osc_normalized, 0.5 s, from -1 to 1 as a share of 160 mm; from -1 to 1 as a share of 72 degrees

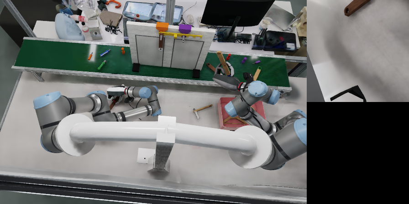R 576 -353 487, 96 -17 -24, 3 87 -50, 25, tips -36 109 199, -34 150 200, -24 122 123, -46 121 109, -64 115 91. L 470 375 33, -15 8 -99, 46 89 0, 25, tips 40 108 195, 37 149 196, 26 121 119, 47 120 105, 66 113 87. Camera -203 24 1623, 40 3 -92, 8 -100 0

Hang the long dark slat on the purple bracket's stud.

[0.000, 0.000, 0.000, 0.000, 0.000, 0.000, 1.00, 0.000, 0.000, 0.000, 0.000, 0.000, 0.000, 0.000, 0.000, 0.000, 0.000, 0.000, 0.000, 0.000, 0.000, 0.000, 0.001, 0.003, -0.020, 0.004, 0.002, 0.001, 0.97, 0.002, 0.035, -0.019, 0.002, -0.036, -0.018, 0.000, 0.000, 0.000, 0.000, 0.000, 0.000, 0.000, 0.000, 0.000]
